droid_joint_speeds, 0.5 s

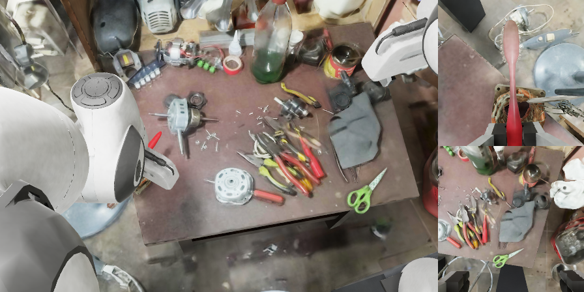R joints 0 -38 0 -158 0 119 45, 329 -311 305, -1 -1 -100, 0 -100 1, 78. L joints -20 14 0 -146 2 160 -107, 425 156 77, 0 1 -100, 77 64 1, 12. Camera 91 100 819, 39 -14 -91, -35 -94 0

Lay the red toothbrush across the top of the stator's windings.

[0.00, 0.00, 0.00, 0.00, 0.00, 0.00, 0.00, 0.00, 0.01, 0.07, 0.01, 0.03, -0.06, 0.04, -0.04, 1.00]
